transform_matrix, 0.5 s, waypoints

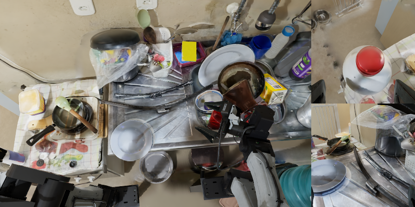R 236 -136 191, 49 87 -11, 87 -49 -2, 97. L 179 669 114, 38 62 -69, 86 -51 1, 70. Camera 3 46 884, 40 -2 -92, -9 -100 -1
right matrix: 0.074 0.870 0.487 0.236 0.088 -0.493 0.866 -0.136 0.993 -0.021 -0.113 0.191; gripper: 0.097
left matrix: 0.349 0.857 0.378 0.179 0.597 -0.515 0.615 0.669 0.722 0.011 -0.692 0.114; gripper: 0.070

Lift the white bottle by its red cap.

right matrix: 0.074 0.869 0.489 0.236 0.088 -0.494 0.865 -0.136 0.993 -0.021 -0.113 0.191; gripper: 0.098
left matrix: 0.340 0.852 0.397 0.198 0.564 -0.523 0.639 0.691 0.752 0.007 -0.659 0.112; gripper: 0.069
